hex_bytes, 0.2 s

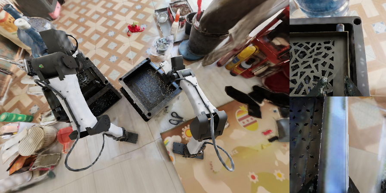R 77 609 372, -39 79 48, 78 0 63, 30. L -380 373 309, -51 69 50, 75 7 66, 22. Camera 777, -9 94 33, 100 10 0

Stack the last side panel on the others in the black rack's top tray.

7E67EC84080280B7F4FF57FF8058067F27F380EC40
